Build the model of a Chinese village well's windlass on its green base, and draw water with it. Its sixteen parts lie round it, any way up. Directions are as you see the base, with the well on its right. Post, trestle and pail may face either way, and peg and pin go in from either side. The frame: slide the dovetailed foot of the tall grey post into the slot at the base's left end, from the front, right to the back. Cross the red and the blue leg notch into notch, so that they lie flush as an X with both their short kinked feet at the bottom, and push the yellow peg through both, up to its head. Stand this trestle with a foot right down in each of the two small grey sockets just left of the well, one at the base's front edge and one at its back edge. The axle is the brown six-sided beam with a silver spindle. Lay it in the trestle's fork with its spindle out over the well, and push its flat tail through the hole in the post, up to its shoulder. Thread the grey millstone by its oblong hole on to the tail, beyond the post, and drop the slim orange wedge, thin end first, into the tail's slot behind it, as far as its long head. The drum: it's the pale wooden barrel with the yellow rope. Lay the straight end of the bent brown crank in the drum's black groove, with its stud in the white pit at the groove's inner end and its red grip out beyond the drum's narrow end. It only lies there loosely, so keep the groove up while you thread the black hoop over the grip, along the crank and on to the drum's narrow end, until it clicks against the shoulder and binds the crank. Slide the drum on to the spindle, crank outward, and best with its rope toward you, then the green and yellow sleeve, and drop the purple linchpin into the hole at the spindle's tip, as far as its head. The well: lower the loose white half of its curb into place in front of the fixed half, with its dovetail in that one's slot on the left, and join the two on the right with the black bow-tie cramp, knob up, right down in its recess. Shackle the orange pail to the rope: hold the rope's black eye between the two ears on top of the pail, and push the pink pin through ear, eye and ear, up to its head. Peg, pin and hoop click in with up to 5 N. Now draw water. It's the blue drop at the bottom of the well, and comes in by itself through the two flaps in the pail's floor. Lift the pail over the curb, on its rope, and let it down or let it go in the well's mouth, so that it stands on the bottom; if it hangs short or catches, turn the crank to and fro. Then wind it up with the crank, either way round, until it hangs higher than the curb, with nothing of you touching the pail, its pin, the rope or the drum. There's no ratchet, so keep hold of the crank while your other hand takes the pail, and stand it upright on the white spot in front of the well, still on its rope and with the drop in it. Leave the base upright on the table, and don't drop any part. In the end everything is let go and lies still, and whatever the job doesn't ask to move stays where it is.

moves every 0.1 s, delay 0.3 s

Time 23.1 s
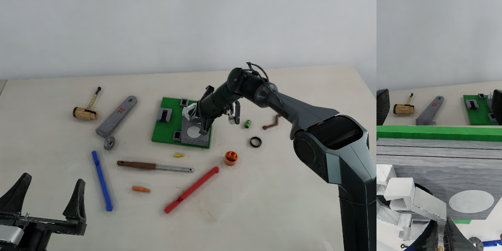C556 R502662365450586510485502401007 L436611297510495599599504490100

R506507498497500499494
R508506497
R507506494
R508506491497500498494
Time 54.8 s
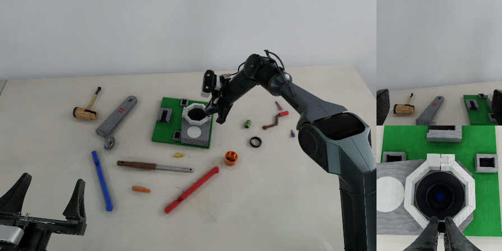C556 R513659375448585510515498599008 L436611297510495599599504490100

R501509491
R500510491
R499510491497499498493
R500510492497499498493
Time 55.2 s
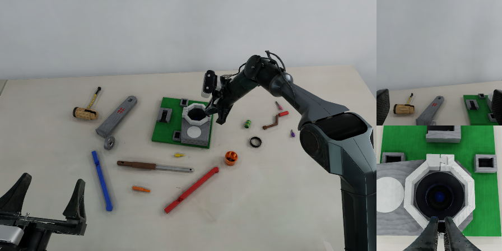C556 R514659375448584511516497599008 L436611297510495599599504490100

R499510493497498498493
R501509495497499498493
R504509497497499498493
R505509497497499498493
R507509496498499498493
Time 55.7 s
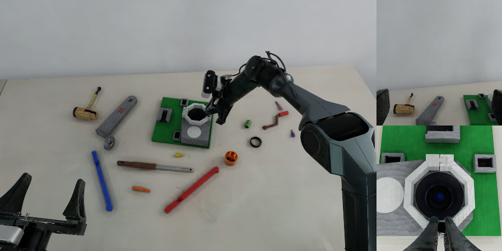C556 R514659375447584512517497599008 L436611297510495599599504490100

R506509494498499498493
R507509491498499498493
R504509490497499498493
R502509488497499497493
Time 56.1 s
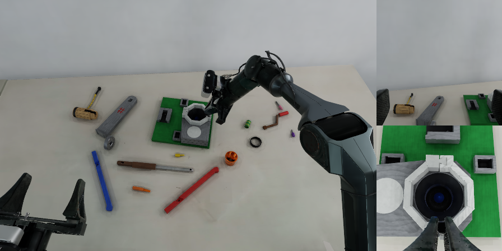C556 R513659375447584511516497599008 L436611297510495599599504490100

R501509488497499497493
R500510489496499497493
R498510490496498498493
R499509493496498498493
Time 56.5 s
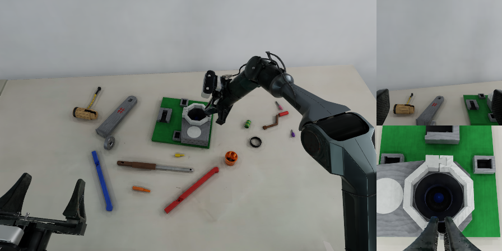C556 R513659375447584513517496598008 L436611297510495599599504490100

R500509496496499498493
R501509497496499497493
R504509497496499497493
R506509497497499498493
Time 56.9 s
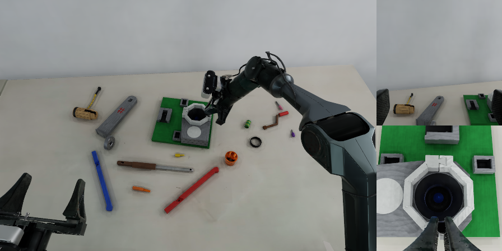C556 R513659375447584512516496599008 L436611297510495599599504490100

R508509495497500498493
R509509493498500498493
R506508494498500498493
R503507494497499498493
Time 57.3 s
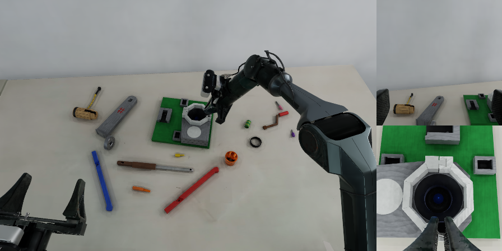C556 R513659375447584511516497599008 L436611297510495599599504490100

R501506495497499497493
R500506495497499497493
R500506496497499498493
R501506496497499498493
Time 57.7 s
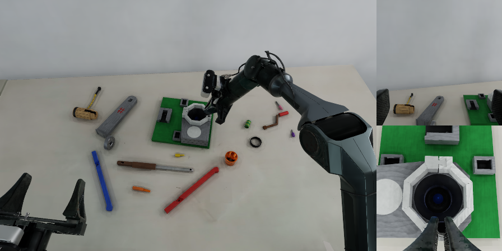C556 R513659375447584512516497599008 L436611297510495599599504490100

R501506495498499498493
R502506495498500498493
R502506495498500498493
R502506495498500498493
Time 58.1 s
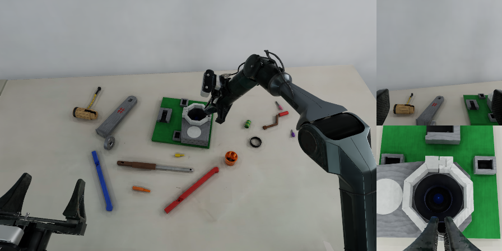C556 R513659375448585510515497599008 L436611297510495599599504490100

R501506496
R501506496
R502496495
R502487495
R502488496
R501489497
R499492498
R499495499
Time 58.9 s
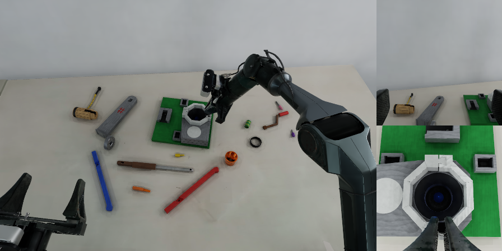C556 R514659375449586510516498599008 L436611297510495599599504490100

R499494499
R499494499
R499494498
R499494498
R499494499
R499494498
R499494499
R499495499
R499495499
R499495500
R499495500
R499495500
R499496500
R499496501
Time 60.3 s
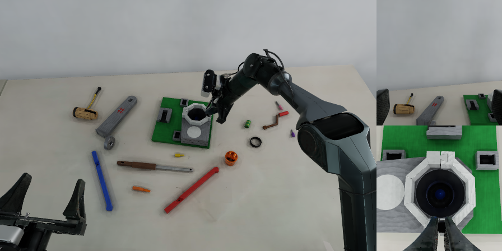C556 R514659374450586509516499599008 L436611297510495599599504490100

R499497501
R499498501
hold
hold
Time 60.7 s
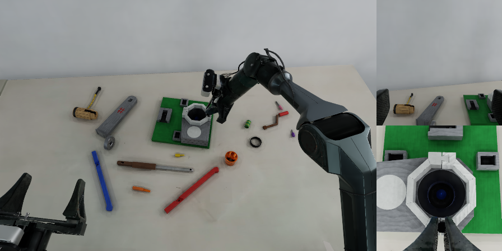C556 R514659374450586509515499599008 L436611297510495599599504490100

R500502500
R500504500
R500505499
R500507499
R500508500
R499508501
R499507501
R500507500
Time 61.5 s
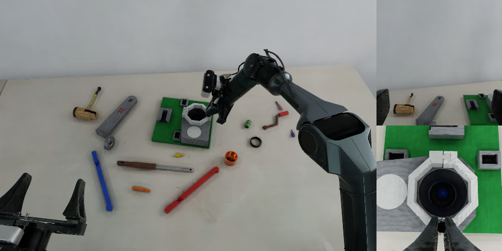C556 R514659374450586509516499599008 L436611297510495599599504490100

R500507499
R500507499
R500507499
R500507499
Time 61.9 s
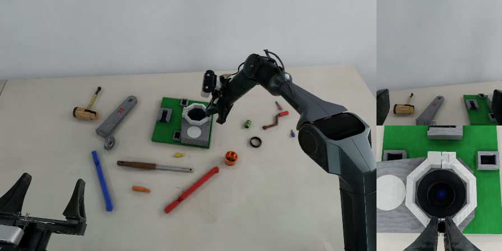C556 R514659374450586509516499599008 L436611297510495599599504490100

R501507499
R501507499
R501506499
R500500500500500500493
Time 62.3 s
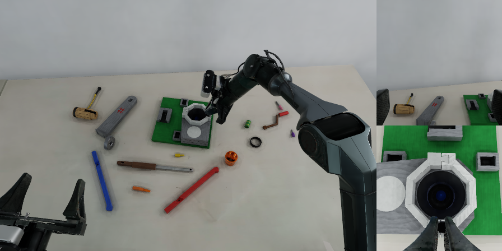C556 R514659374449585510516498599008 L436611297510495599599504490100

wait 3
R503502499
R505503498499500499493
R505505497
R504506496
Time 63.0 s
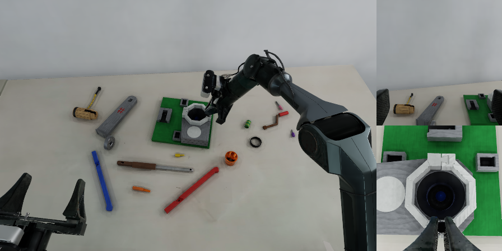C556 R514659374449585510516498599008 L436611297510495599599504490100

R502507495
R500509493
R500510494
R500511495498499498493
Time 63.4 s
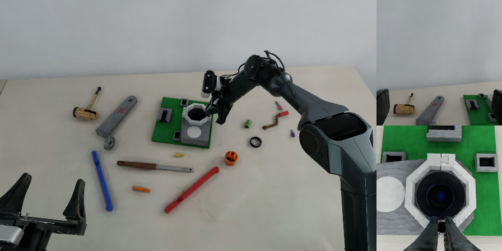C556 R514659374448585511516497599008 L436611297510495599599504490100

R502511496497499498493
R504511498497499498493
R505510498497499498493
R506510498497499498493
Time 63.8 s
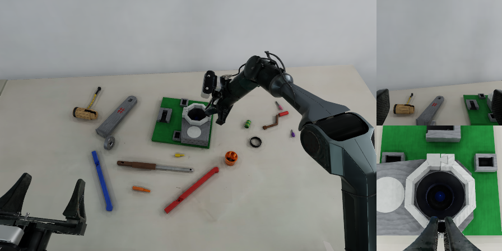C556 R514659374448585512517497599008 L436611297510495599599504490100

R507510497
R507510496
R504510493
R502510491498499498493
R502511491497499498493
R501511493497498498493
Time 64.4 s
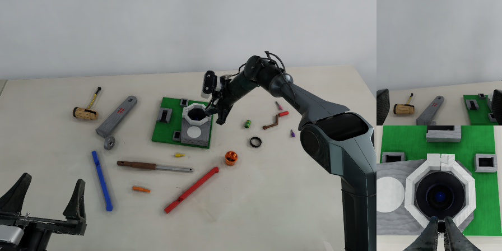C556 R514659374448585512516497599008 L436611297510495599599504490100

R499511493496498498493
R499510495496498498493
R499510497496498498493
R502510499497498498493
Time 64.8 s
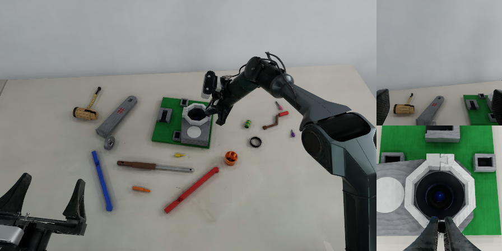C556 R514659374448584513517496598008 L436611297510495599599504490100

R505510500497499498493
R506510500497499498493
R508510499497500498493
R509510498
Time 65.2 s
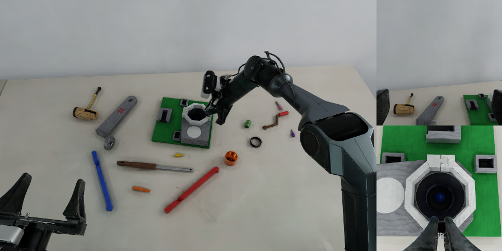C556 R513659374448585512516496599008 L436611297510495599599504490100

R507510495
R506510491498499498493
R506511490498499498493
R503511490497499498493
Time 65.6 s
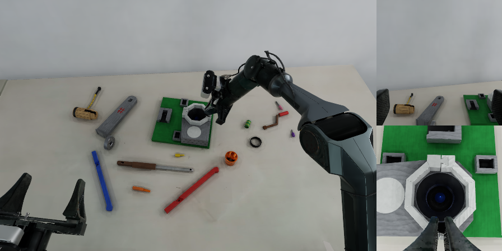C556 R513659374448585511516497599008 L436611297510495599599504490100

R500511490496499498493
R501509494496499498493
R503509497496499498493
R503508500496499498493
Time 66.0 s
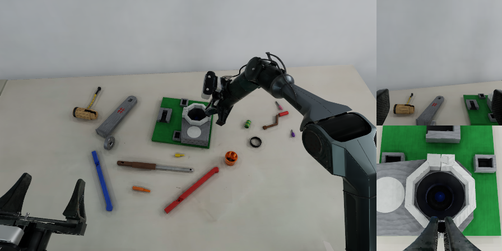C556 R514659374448584513517495598008 L436611297510495599599504490100

R503507502496499498493
R503507501496500498493
R504507500497500498493
R504507499497500498493
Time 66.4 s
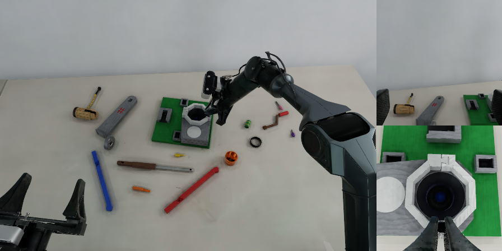C556 R513659374448584512516496599008 L436611297510495599599504490100

R504507499498500498493
R504507500
R504507500
R503507499
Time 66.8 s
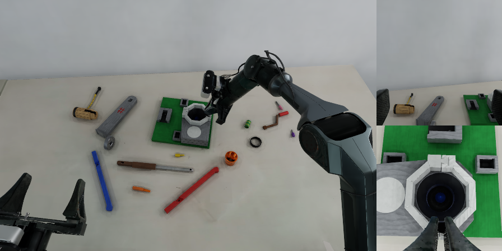C556 R513659374448585510515497599008 L436611297510495599599504490100

R502506499
R502506499
R501497499
R501488498
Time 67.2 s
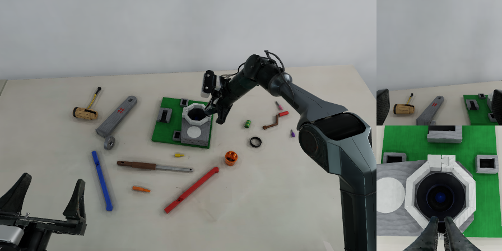C556 R513659374448585510515498599008 L436611297510495599599504490100

R501489498
R500490499
R499493501
R499496502
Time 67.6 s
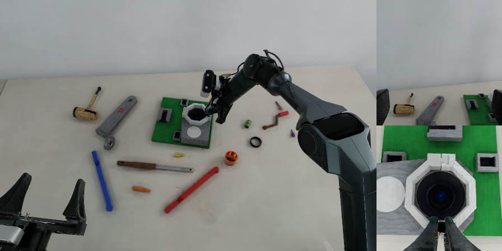C556 R514659374449586509515499599008 L436611297510495599599504490100

R499495502
R499495502
R498495501
R498495501
R498495501
R499495501
R499496501
R499496501
R499496501
R499496501
R499496501
R499496501
R499497501
R499497501
R499497501
R499498500
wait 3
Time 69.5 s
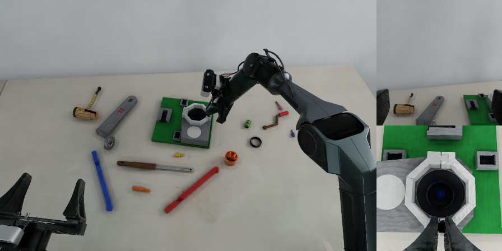C556 R514659375450586509515499599008 L436611297510495599599504490100

R500499498
R500498497
R500498497
R500499498
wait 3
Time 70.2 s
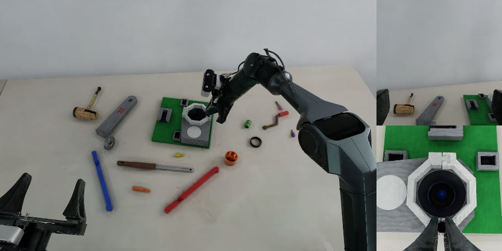C556 R514659374450586509516499599008 L436611297510495599599504490100

hold
hold
hold
R500502500
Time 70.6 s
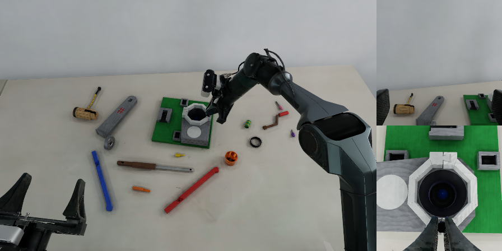C556 R514659374450586509516499599008 L436611297510495599599504490100

R499504500
R500505501
R500505502
R500506502
R500508502
R500508502
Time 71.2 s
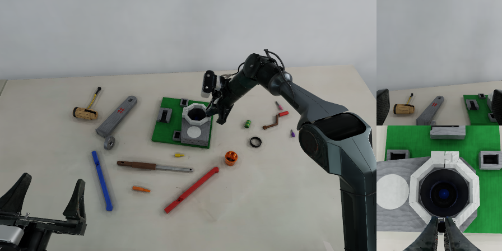C556 R514659373450586508515499599008 L436611297510495599599504490100

R500507502
R501507501
R501507501
R501507501
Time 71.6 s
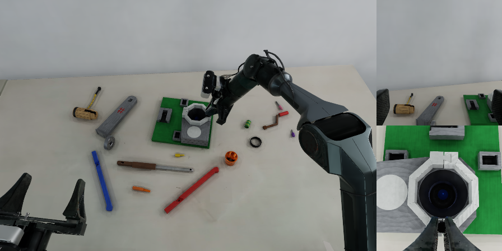C556 R514659374449586509515499599008 L436611297510495599599504490100

R501507501
R501507500
R501506500
R501506500
R501505500
R501505500
R500500500500500500493
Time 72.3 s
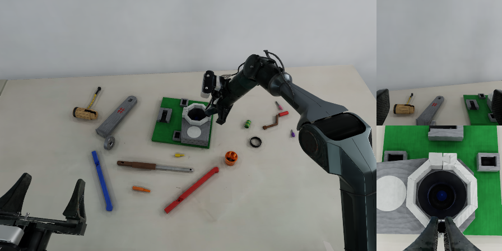C556 R514659374449585510515498599008 L436611297510495599599504490100

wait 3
R501501499
R501502498499500499493
R502503499
R503505499
R505506499
R505508499
R505508497
R506509496
R504509494
R502509492
R501509492
R500509493498499498493
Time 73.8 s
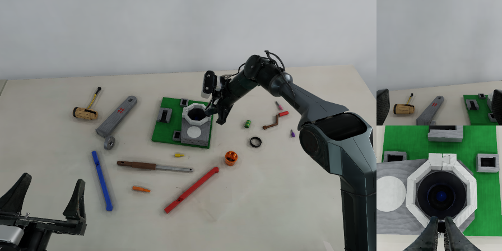C556 R514659374448585510515497599008 L436611297510495599599504490100

R500509495497499498493
R500509496497499498493
R502509498497499498493
R504509499497499498493
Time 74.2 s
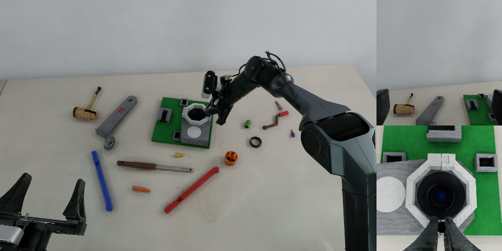C556 R514659374448585512517497599008 L436611297510495599599504490100

R505509499498499497493
R507509498498500497493
R508509497498500498493
R507509494498500498493
